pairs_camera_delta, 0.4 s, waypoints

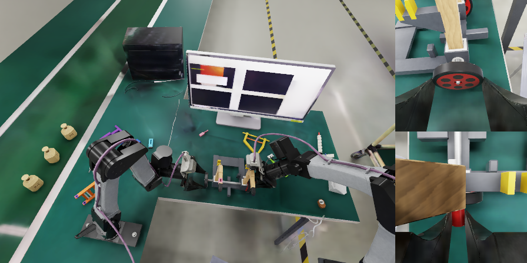R 227 209 877, -70 43 57, 9 -74 67, 16. L 25 192 883, 98 18 8, -11 83 -55, 59. Camera 869, 0 -61 -79

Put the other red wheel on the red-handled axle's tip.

R: position x=-1 y=+1 z=+1 rotation rx=-0.2 ry=+0.0 rz=+0.6 grip=-16 | L: position x=+19 y=+8 z=+5 rotation rx=-0.6 ry=-0.4 rz=+0.8 grip=-41
